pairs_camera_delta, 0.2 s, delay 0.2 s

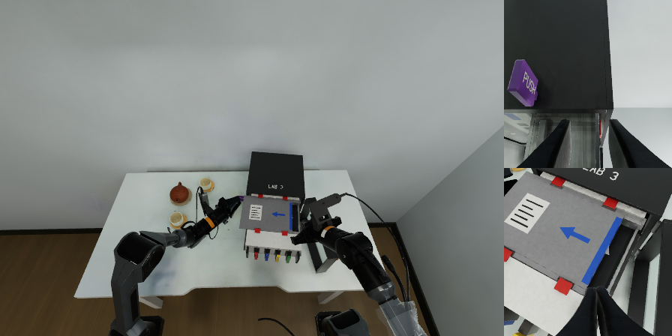R 170 182 720, -28 1 96, 91 -31 27, 0. L -61 134 903, 71 -51 49, 3 -67 -74, 24. Camera 945, 1 -64 -77

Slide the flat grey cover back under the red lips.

R: position x=+0 y=+0 z=+0 grip=+1 | L: position x=+0 y=+0 z=-5 rotation rx=+32.4 ry=-22.4 rz=+21.1 grip=+1
